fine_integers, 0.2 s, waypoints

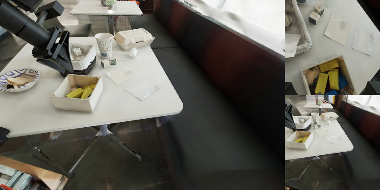R 254 -173 129, 47 -35 -81, -17 -94 31, 43. Camera -58 -499 391, 71 15 -68, 25 -97 5
25417,-17302,12867,26936,-1136,7247,4253

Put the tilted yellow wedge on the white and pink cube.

25085,-18054,11506,26763,-1069,6799,4227
